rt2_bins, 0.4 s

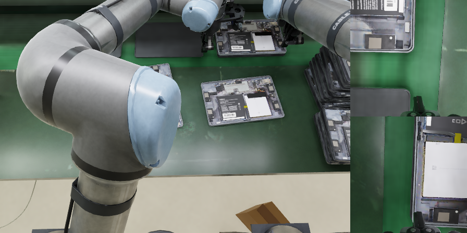R 668 -417 60, 0 0 -100, 100 5 0, 0. L 653 -127 55, 0 0 -100, -100 -5 0, 0. Camera 80 -4 747, 41 -2 -91, -2 -100 1

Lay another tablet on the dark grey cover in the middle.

0 112 133 128 128 128 129 255 110 133 128 128 128 129 254
